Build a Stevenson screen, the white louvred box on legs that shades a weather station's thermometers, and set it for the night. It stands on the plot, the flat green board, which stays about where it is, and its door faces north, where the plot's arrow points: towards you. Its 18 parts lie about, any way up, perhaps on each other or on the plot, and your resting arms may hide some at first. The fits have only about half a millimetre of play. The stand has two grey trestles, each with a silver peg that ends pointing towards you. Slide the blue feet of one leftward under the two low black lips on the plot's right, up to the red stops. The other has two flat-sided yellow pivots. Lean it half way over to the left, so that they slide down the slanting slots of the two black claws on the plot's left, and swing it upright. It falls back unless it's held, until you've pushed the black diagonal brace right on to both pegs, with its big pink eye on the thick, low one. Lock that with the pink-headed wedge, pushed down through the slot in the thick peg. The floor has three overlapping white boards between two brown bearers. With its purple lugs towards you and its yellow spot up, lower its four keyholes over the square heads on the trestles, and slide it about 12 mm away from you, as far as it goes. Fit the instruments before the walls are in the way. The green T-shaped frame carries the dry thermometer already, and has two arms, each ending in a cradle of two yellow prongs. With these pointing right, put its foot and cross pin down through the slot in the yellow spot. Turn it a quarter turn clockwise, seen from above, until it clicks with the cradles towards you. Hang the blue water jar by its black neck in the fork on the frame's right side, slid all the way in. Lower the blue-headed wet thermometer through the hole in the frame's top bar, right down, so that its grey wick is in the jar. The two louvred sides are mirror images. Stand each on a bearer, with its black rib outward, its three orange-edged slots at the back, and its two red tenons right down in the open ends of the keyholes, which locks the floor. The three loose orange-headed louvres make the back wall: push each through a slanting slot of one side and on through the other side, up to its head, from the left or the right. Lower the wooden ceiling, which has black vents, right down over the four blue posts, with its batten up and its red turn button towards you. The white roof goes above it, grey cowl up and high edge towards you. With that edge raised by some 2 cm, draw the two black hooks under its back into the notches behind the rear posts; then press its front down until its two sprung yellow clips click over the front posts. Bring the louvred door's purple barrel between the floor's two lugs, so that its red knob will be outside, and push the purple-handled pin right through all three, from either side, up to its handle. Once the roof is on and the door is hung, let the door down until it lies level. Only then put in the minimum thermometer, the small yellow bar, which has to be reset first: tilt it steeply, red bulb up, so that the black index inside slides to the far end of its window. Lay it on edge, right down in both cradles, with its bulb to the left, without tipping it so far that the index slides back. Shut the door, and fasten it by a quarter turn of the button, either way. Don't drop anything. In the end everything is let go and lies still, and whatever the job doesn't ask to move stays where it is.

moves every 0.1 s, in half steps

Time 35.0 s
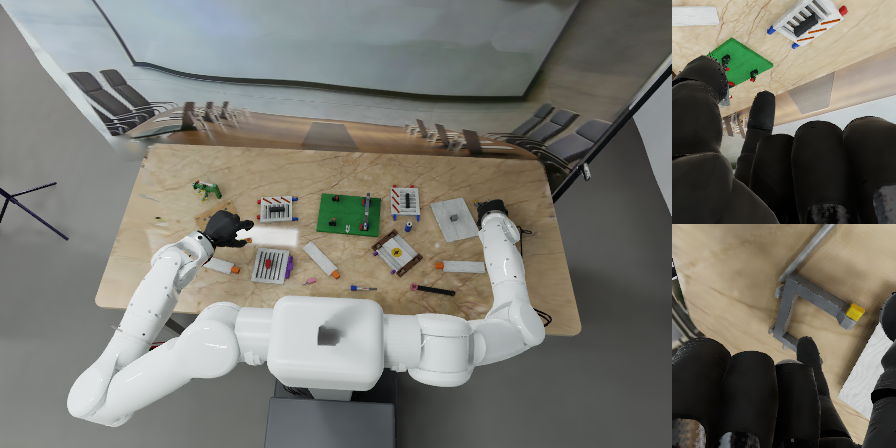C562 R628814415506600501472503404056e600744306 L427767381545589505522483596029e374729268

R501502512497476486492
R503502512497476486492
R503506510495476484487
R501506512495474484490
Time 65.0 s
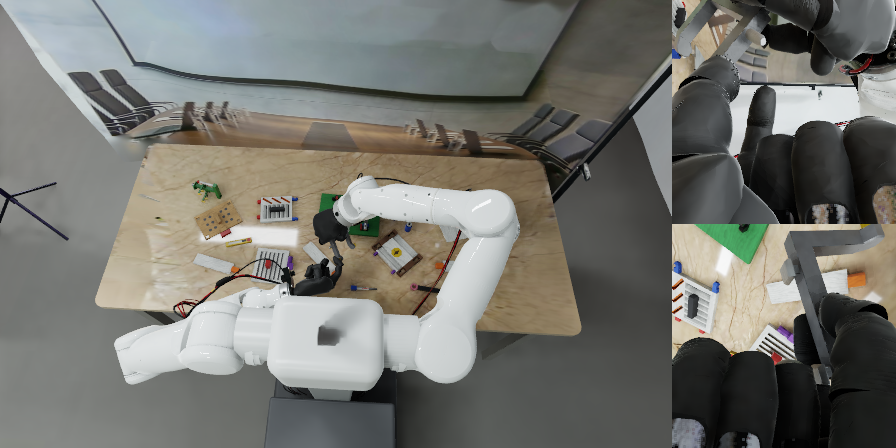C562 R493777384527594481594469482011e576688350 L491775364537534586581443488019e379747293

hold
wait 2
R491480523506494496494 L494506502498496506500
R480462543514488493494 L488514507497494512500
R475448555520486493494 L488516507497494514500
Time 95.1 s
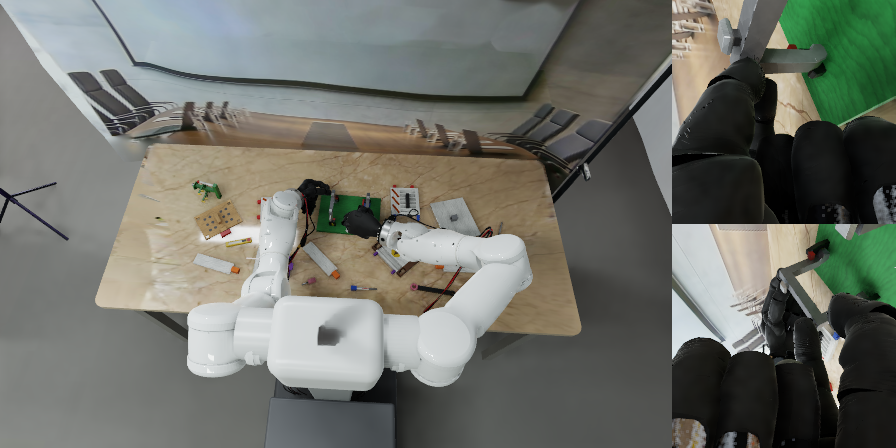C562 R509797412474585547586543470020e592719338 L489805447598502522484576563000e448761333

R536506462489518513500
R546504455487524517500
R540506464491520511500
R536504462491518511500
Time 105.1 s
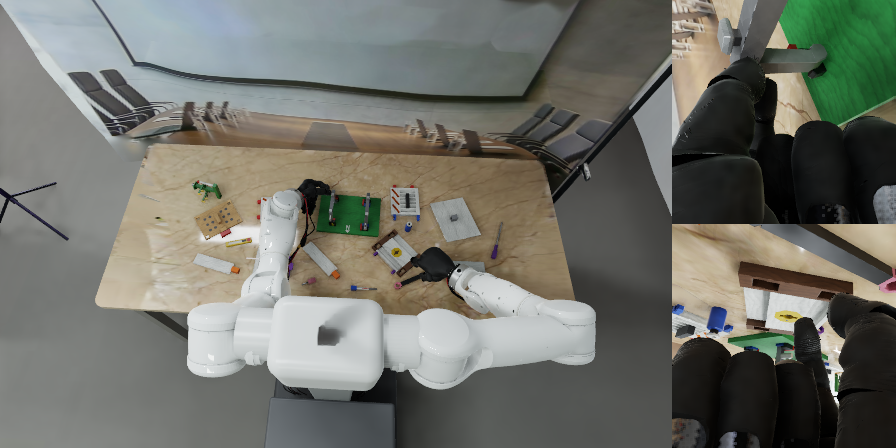C562 R561812370441580491534514407020e614714298 L489805447598502522484576563000e448761333

R512516493489502519505
R510514493489504519500
R512516495489504517500
R508512496493502512500
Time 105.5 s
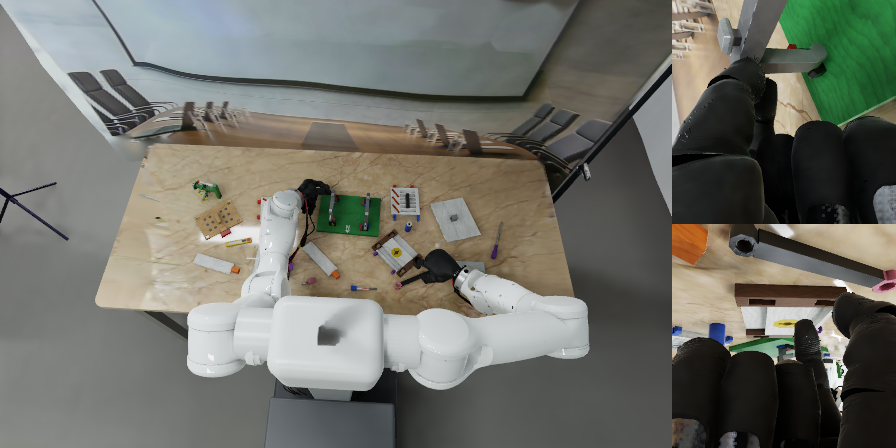C562 R563815369431571487530512405023e613716301 L489805447598502522484576563000e448761333

R506508498496502506500
R502504496
hold
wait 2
R492528496498498502500
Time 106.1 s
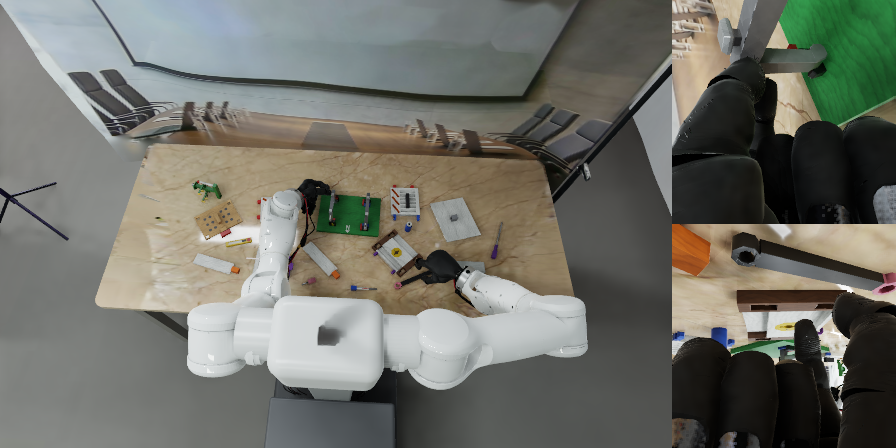C562 R563816369429570486529511405023e613718303 L489805447598502522484576563000e448761333

R486548497
R488540495
R494528496
R494526498
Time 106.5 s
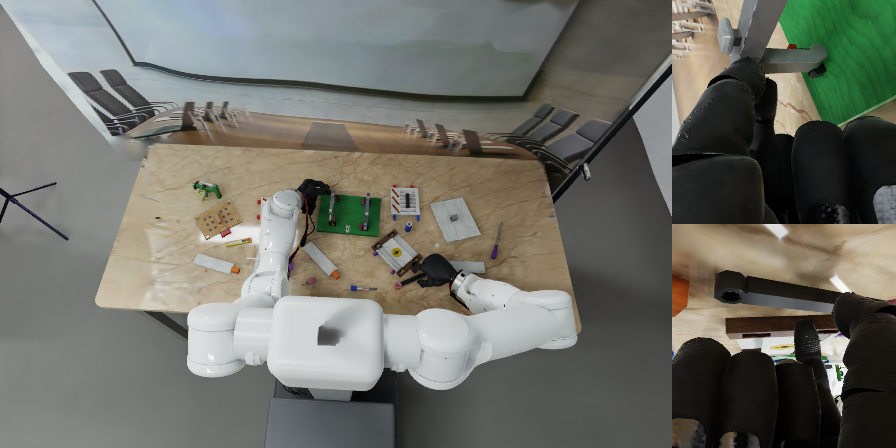C562 R561822369429569485530511405023e611722307 L489805447598502522484576563000e448761333

R490520497498498500496
R492510496
R492504498500500500493
R490502497500500500494
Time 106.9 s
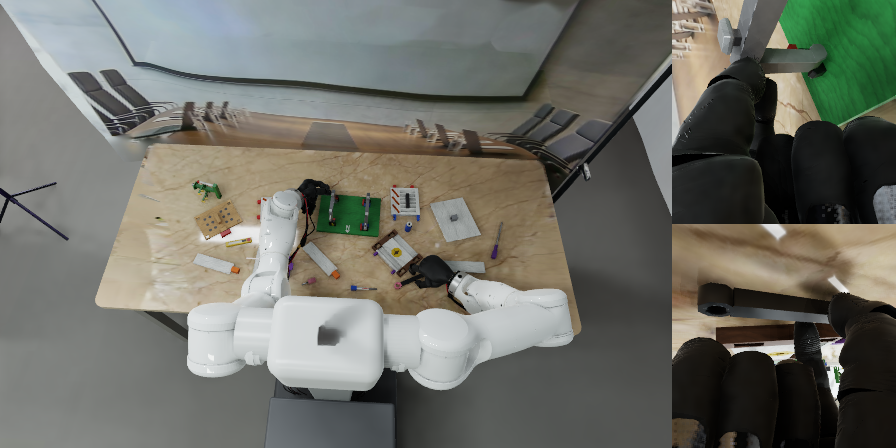C562 R559825368429569485531511405018e610724308 L489805447598502522484576563000e448761333

R492502496500500500484
R496504498500500500486
R498504498500500500493
R498504498500500498493
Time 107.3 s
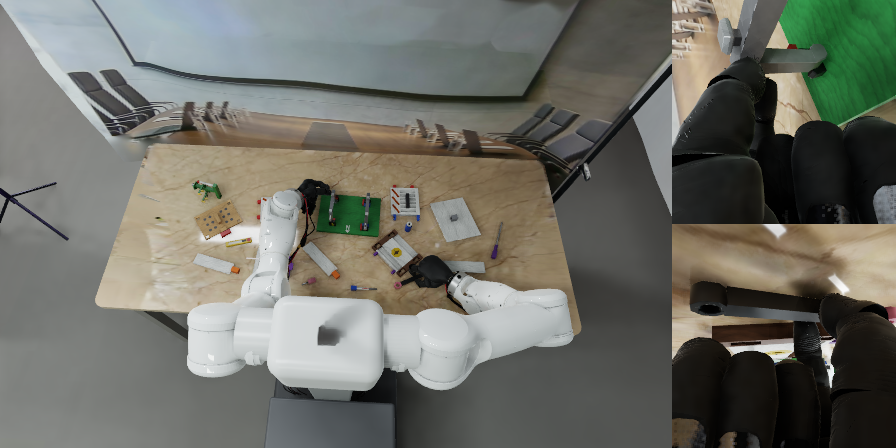C562 R559824368429568485530511405012e610723308 L489805447598502522484576563000e448761333

R498504498498500498493
R498484498
R498464498
R500468502
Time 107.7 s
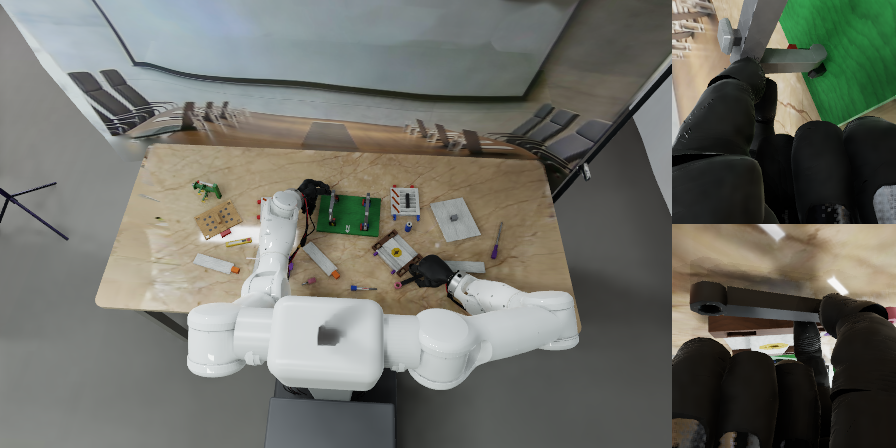C562 R559821367429569484530510405012e611721306 L489805447598502522484576563000e448761333

R500486504
R500498504
R500498504
R500498504
R500498504
R500498504
R500498504
R500498504
R500498504
hold
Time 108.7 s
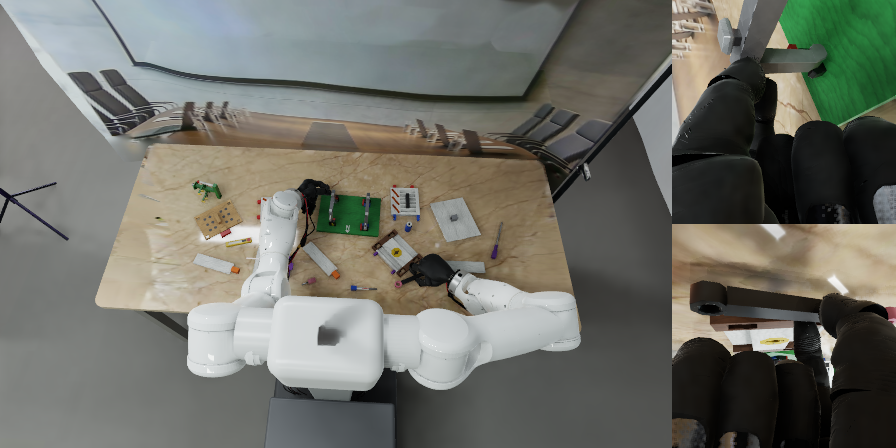C562 R559820368429569485530510405012e611721306 L489805447598502522484576563000e448761333

hold
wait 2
R500510500
R500520500
R498526496
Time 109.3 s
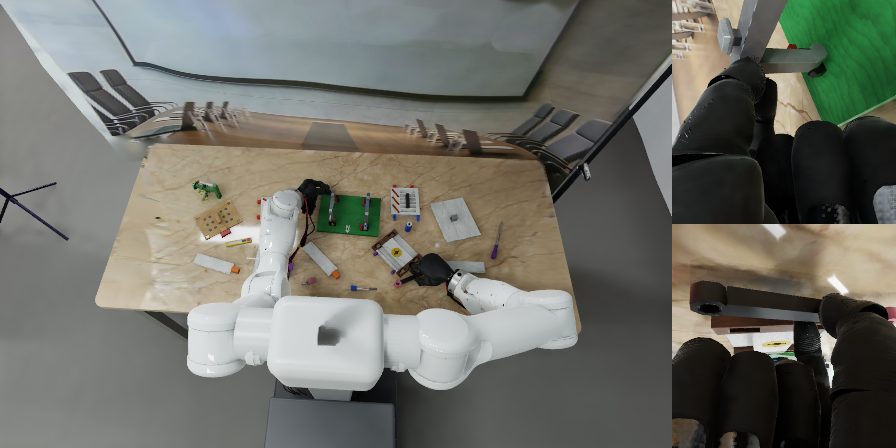C562 R558822369429569485531511405012e611722307 L489805447598502522484576563000e448761333

R500526494
R502518494500500500514
R502508496500500500509
R502504496
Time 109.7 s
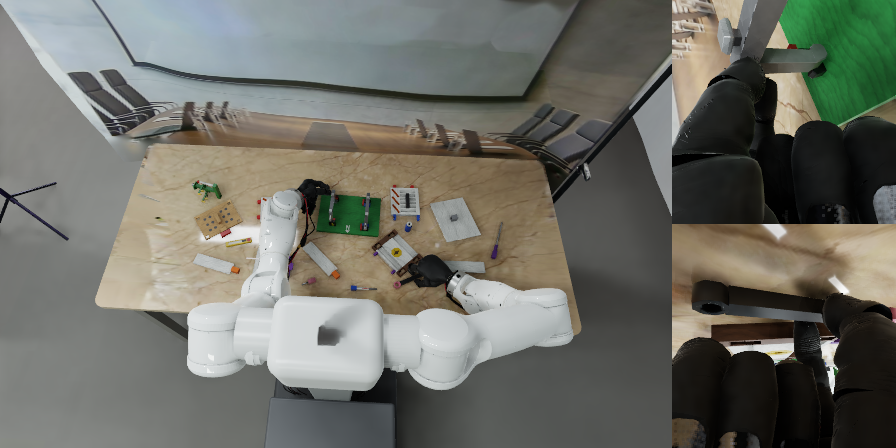C562 R558824369429569485531511406015e610724308 L489805447598502522484576563000e448761333

R500504494
R500504494
R500504494
R500506494
R500506494
R500508494
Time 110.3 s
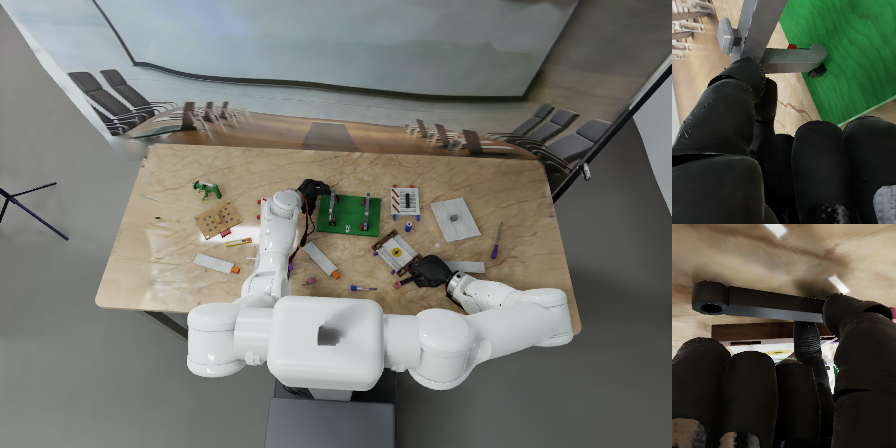C562 R559824369429569485531512406015e610724308 L489805447598502522484576563000e448761333

R500508494
R500508494498500500485
R500508494498500500484
R500508496498500498492
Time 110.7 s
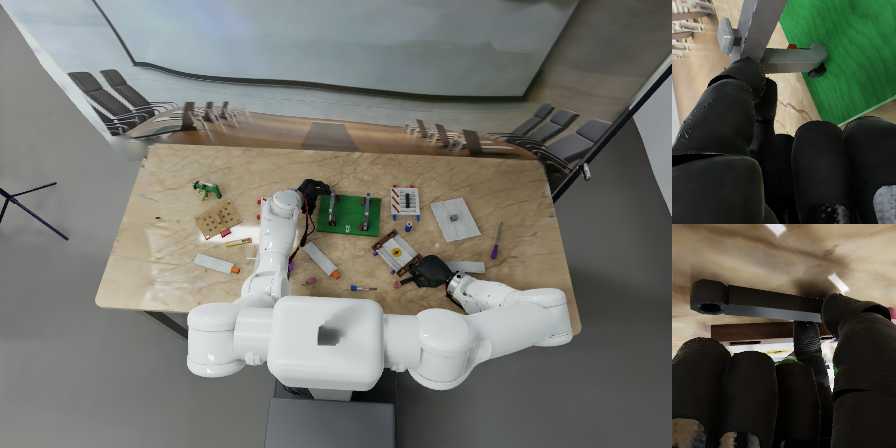C562 R558824369428568485531512406013e610724308 L489805447598502522484576563000e448761333

R500508496498500498492
R500508496498500498492
R500492496
R500478496
R502466496
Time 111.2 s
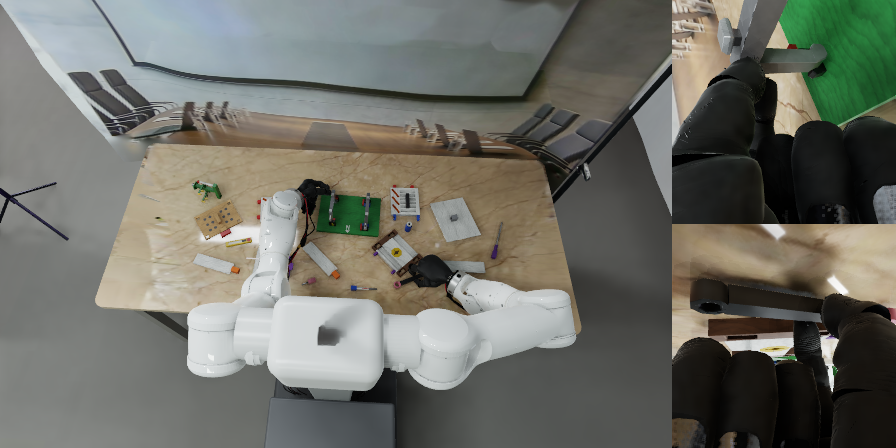C562 R558822368429569484531511405013e611722307 L489805447598502522484576563000e448761333

R502462500
R500476500
R500488502
hold
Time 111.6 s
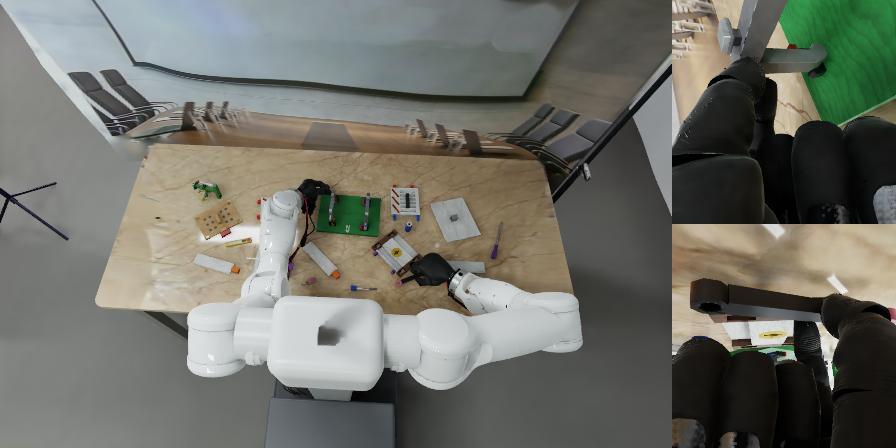C562 R558818368429569484531511405013e612719305 L489805447598502522484576563000e448761333

hold
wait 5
R477486515504492494492
R453474529507484486492
R452468533509484487492
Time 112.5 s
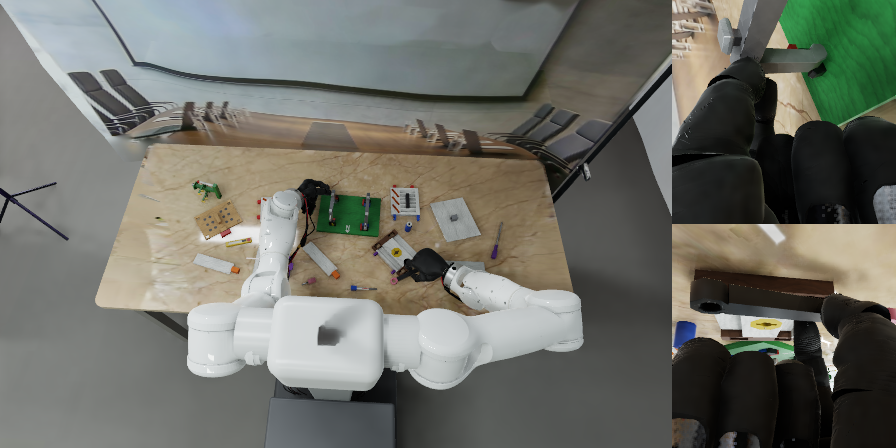C562 R553815371435574482538511408013e612718305 L489805447598502522484576563000e448761333

R452468533511484489492
R448468535511482485492
R450468531509484489492
R450466531509484489492
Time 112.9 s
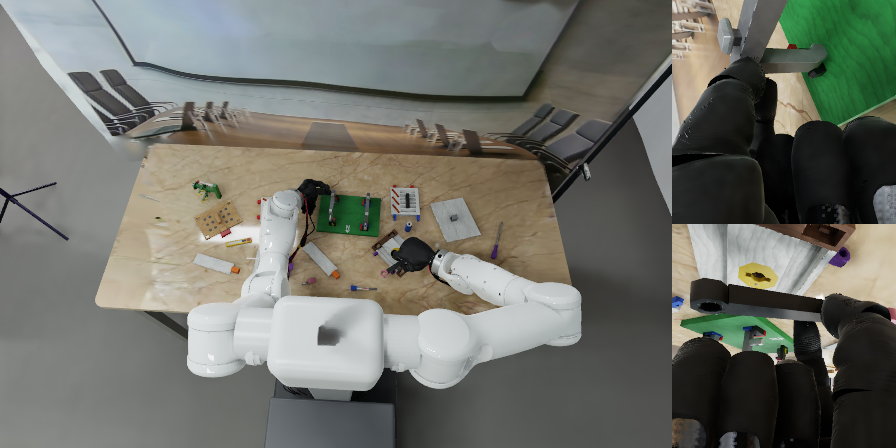C562 R544810376445581479550512414013e611716309 L489805447598502522484576563000e448761333

R448468533509480485492
R450468533509482489492
R452468531509484487492
R448470531509482483492
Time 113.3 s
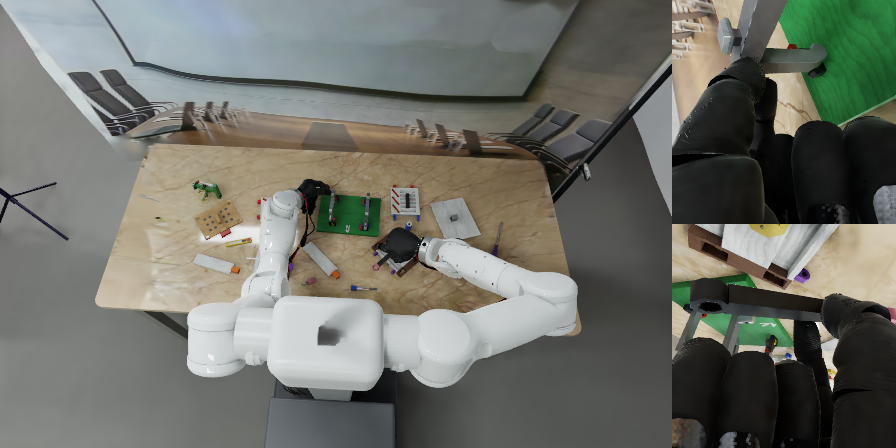C562 R535804383457588478562510422012e610715314 L489805447598502522484576563000e448761333

R450468531509482489492
R450468531509482489492
R448470533511482483492
R450468529509484487492
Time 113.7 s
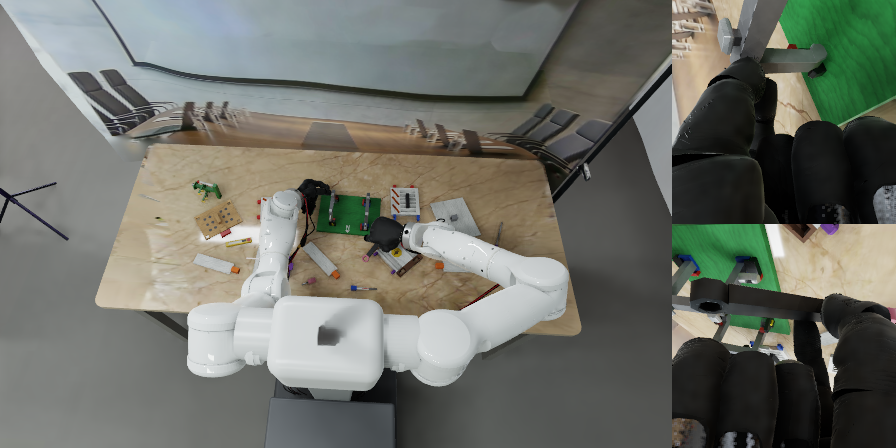C562 R525798389469593479572509431012e606713322 L489805447598502522484576563000e448761333

R450470529509482487492
R448472533511478481492
R459476526509482487492
R467482522509482485492
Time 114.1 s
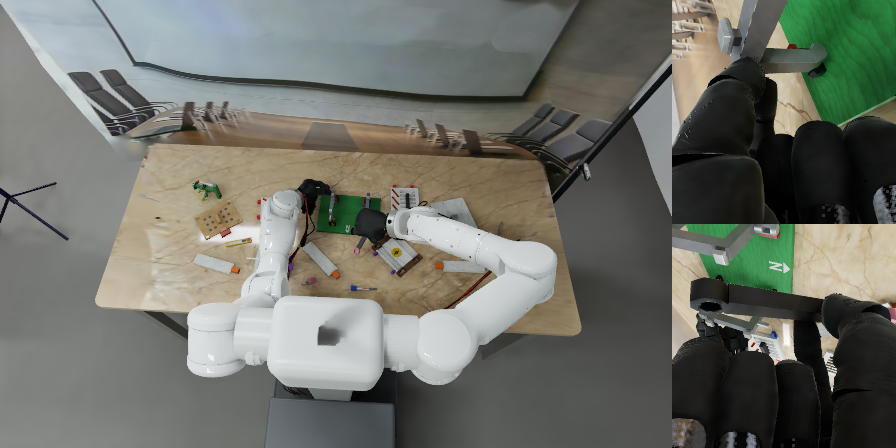C562 R516794394482597482581504442012e601711331 L489805447598502522484576563000e448761333

R469490522509480477492
R465492520509478475492
R475498519509478475492
R485506513509480475492
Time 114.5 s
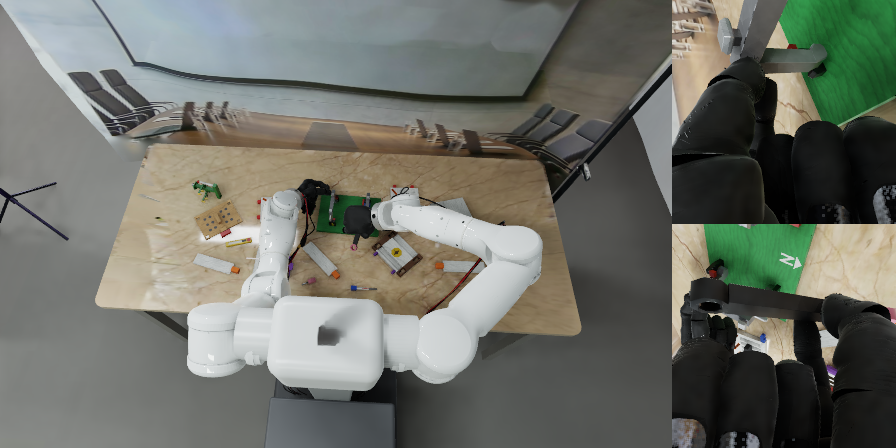C562 R511792397499599486589494454012e595709338 L489805447598502522484576563000e448761333

R488510509509480475492
R492514506507478474492
R492516506509480473492
R494518506509480473492
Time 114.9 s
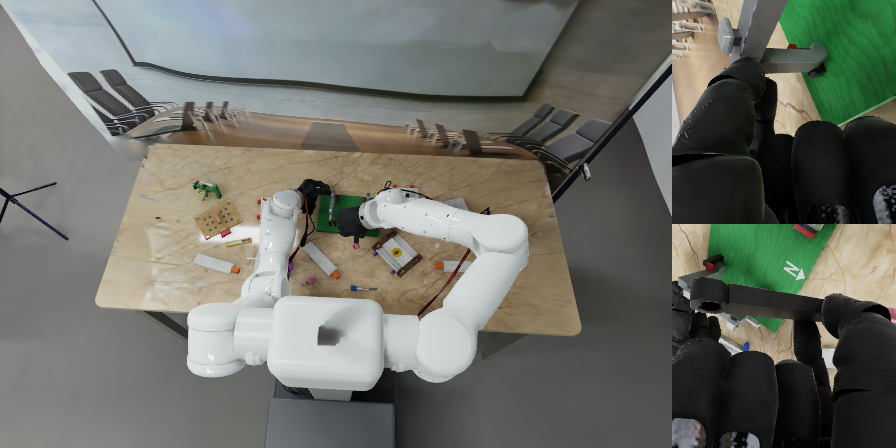C562 R509795399520598494592480466012e588706344 L489805447598502522484576563000e448761333

R494518502506478472492
R494516504508480471492
R492516504509480473492
R494518504507478474492
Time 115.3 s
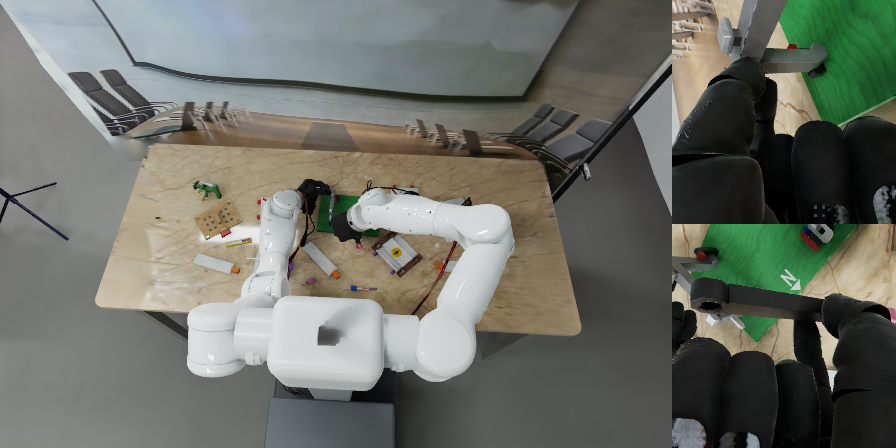C562 R508798400541591506590461481012e579704350 L489805447598502522484576563000e448761333

R494518506506478472492
R494518506508480471492
R494518504509480473492
R496518502509478473492
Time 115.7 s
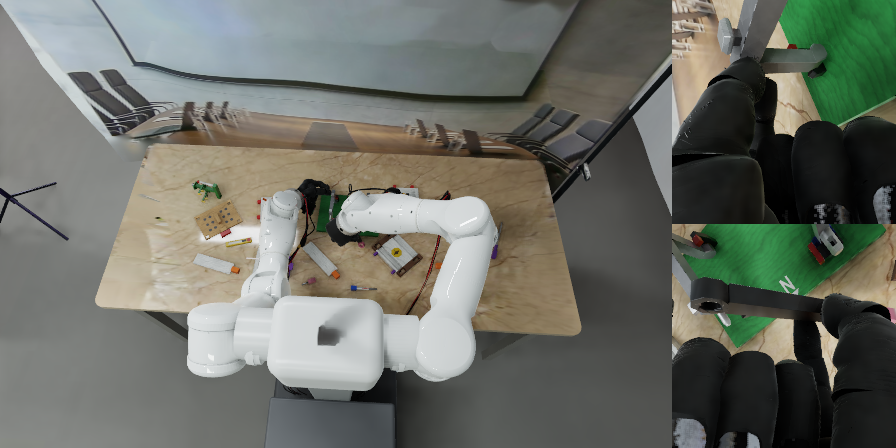C562 R507802401557580519582444491012e569703355 L489805447598502522484576563000e448761333

R496518504508478471492
R494518504506480472492
R494518504507480474492
R494520504509480473492e435490514
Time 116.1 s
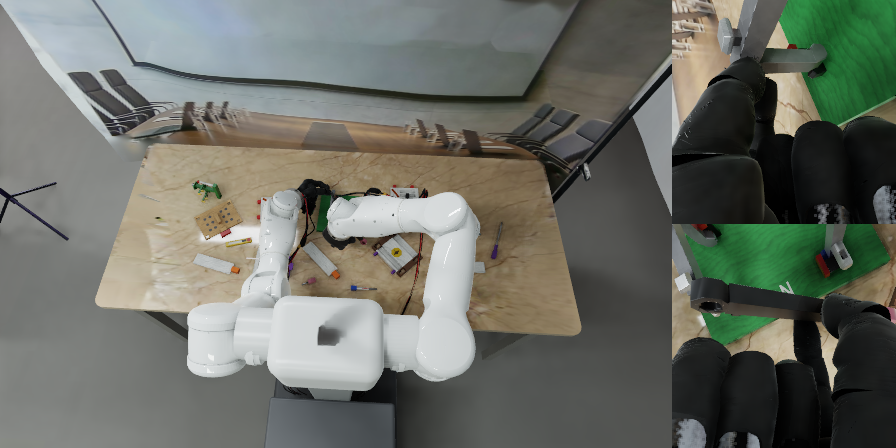C562 R506805402567567532571429499012e558703357 L489805447598502522484576563000e448761333

R496522502508480471492e429488512
R496518506508478469492
R498516508508478471492
R496518504509478473492
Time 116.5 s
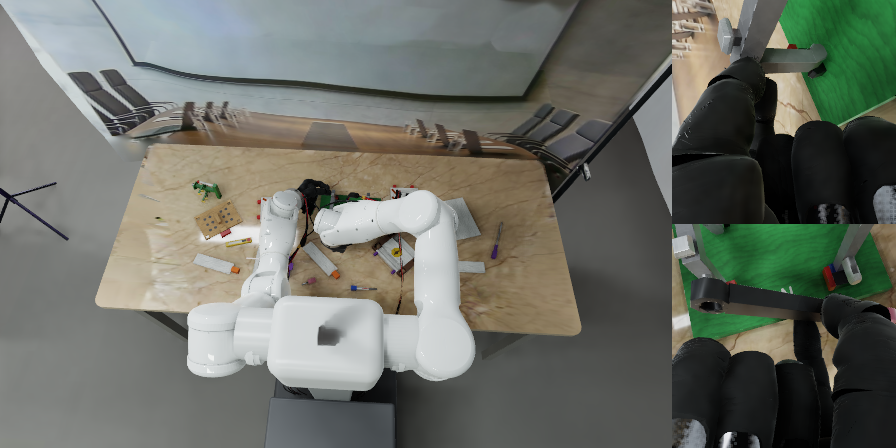C562 R505808403573549547554416504012e545702359 L489805447598502522484576563000e448761333

R496522500506480472492e428500498
R496522502507482474492e424500494
R496516508507480476492
R503514514505488484492
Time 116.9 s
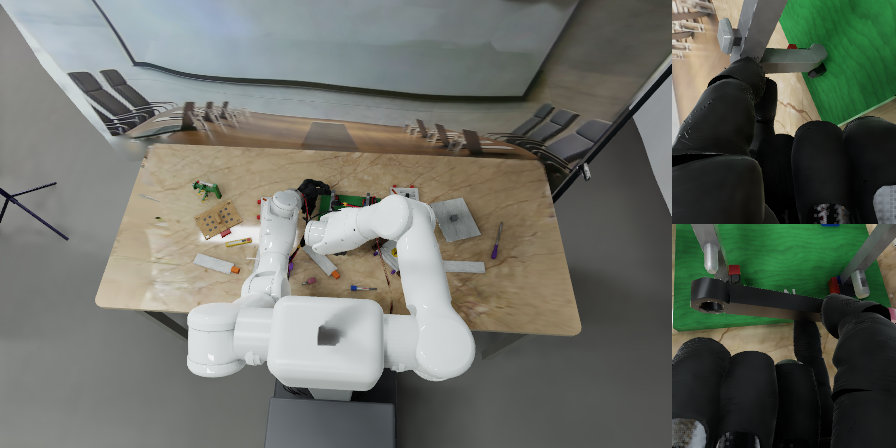C562 R504811405573534559538408506012e533703358 L489805447598502522484576563000e448761333

R503516510502496492492
R503514510
R501512510500498498493e478504495
R500512508500498496493e478502495
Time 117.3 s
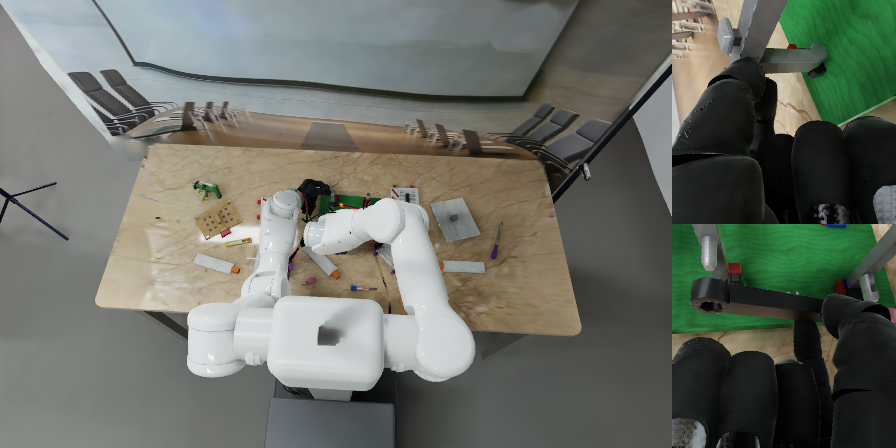C562 R504813407573532561536407506012e530705357 L489805447598502522484576563000e448761333

R503510512
R503508510500498498493
R502508502
R500506498
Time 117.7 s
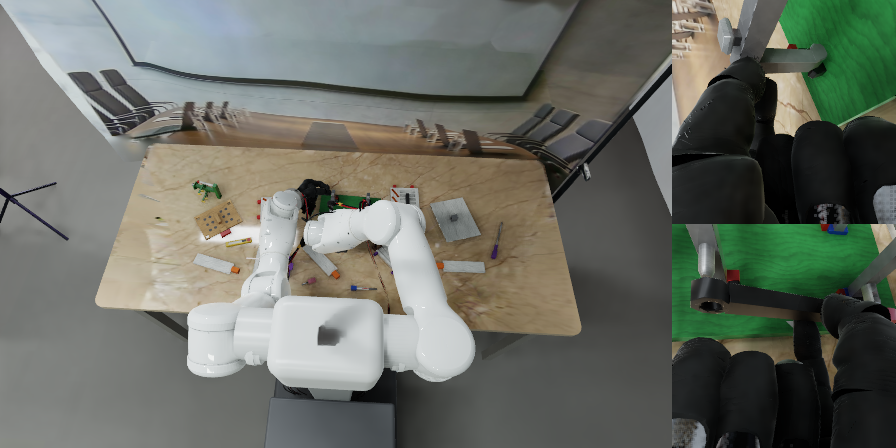C562 R504814409573530561534406506012e528706357 L489805447598502522484576563000e448761333

R498504496
R498504496
R498504496
R500504496
R500504496
R500504498
R500504498
R500504498
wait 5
R496500500500500498493
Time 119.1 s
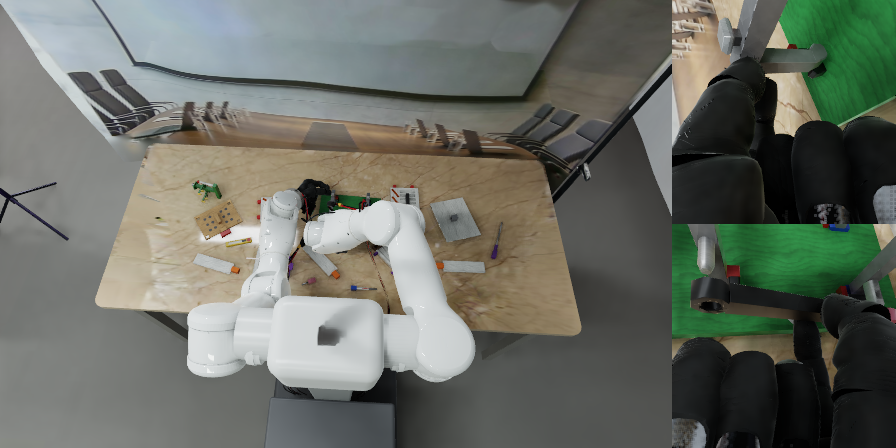C562 R504815409573530561534406506012e528706357 L489805447598502522484576563000e448761333

R492500502502502496493
R494500506
R498500508
R502500508
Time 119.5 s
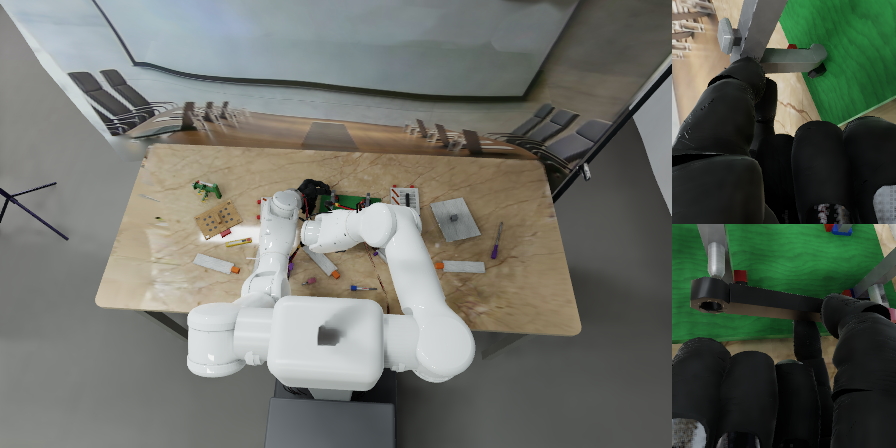C562 R503815410574529561533406505012e526707356 L489805447598502522484576563000e448761333

R502500506
R502498508
R503498510
R503498512
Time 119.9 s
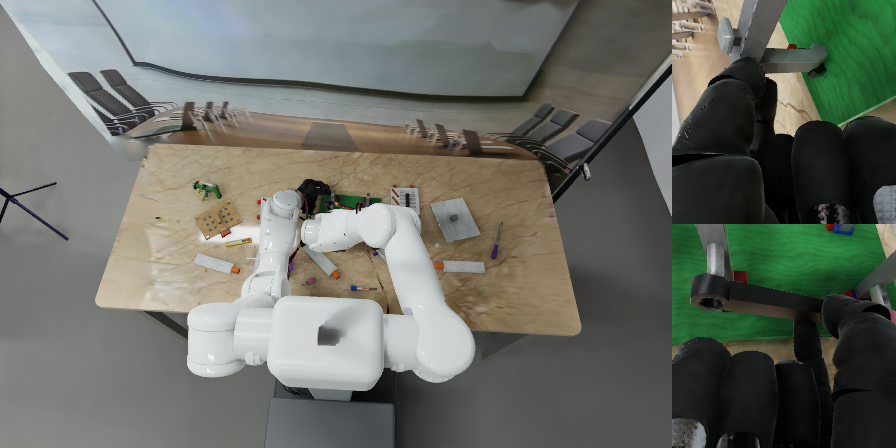C562 R503815410574530561533406506012e526708356 L489805447598502522484576563000e448761333

R503498512
R503496516
R505496518
R500500500500500500493
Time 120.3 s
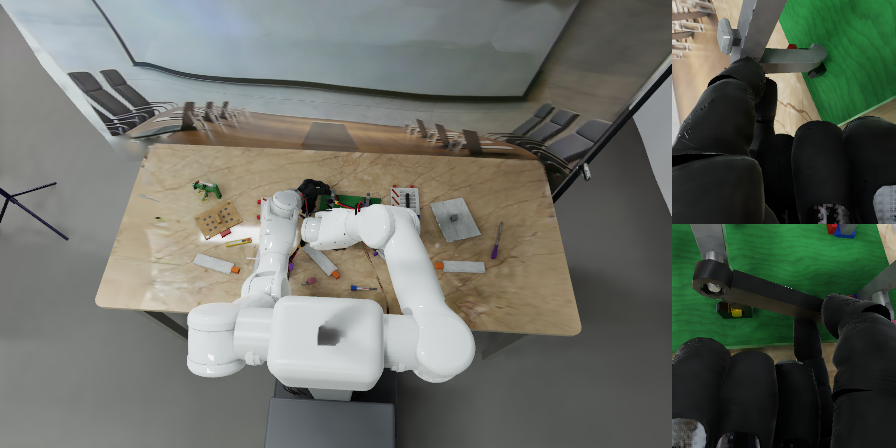C562 R503815412574530561533406506012e525708356 L489805447598502522484576563000e448761333

R500500500
hold
hold
hold
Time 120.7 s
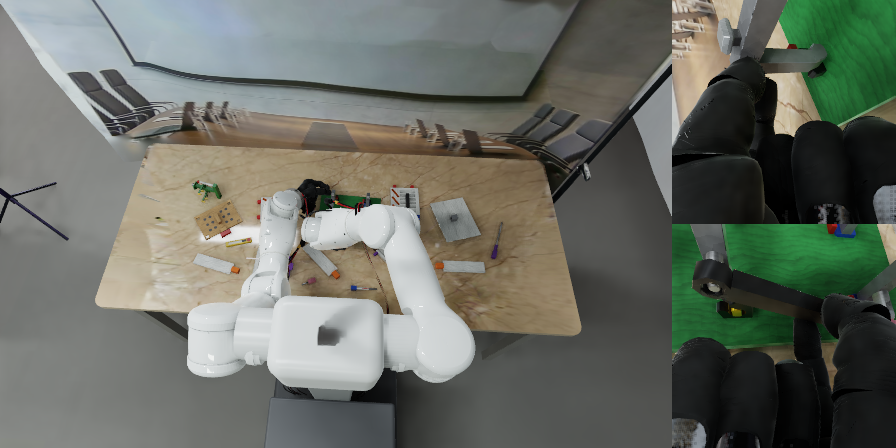C562 R503815412574530561533406506012e525708356 L489805447598502522484576563000e448761333

hold
R500498500502496498493
R502498496502492498493
R502498494504492498493
R502498494504492498493
